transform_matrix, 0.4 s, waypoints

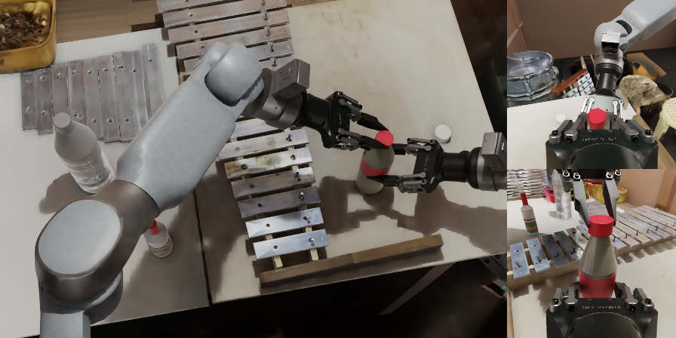R 550 -239 91, 37 78 -51, 90 -43 0, 52. L 554 -235 199, -21 -84 -50, -97 24 0, 29. Camera 154 48 1153, 37 -6 -93, -16 -99 0
right matrix: 0.217 0.901 0.374 0.550 0.457 -0.433 0.777 -0.239 0.862 0.002 -0.506 0.091; gripper: 0.052
left matrix: -0.117 -0.970 -0.213 0.554 -0.484 0.243 -0.841 -0.235 0.867 0.005 -0.498 0.199; gripper: 0.029

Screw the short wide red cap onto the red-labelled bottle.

right matrix: 0.218 0.901 0.375 0.550 0.457 -0.433 0.776 -0.237 0.862 0.003 -0.507 0.091; gripper: 0.088
left matrix: -0.116 -0.970 -0.212 0.555 -0.483 0.242 -0.841 -0.234 0.868 0.004 -0.497 0.199; gripper: 0.050
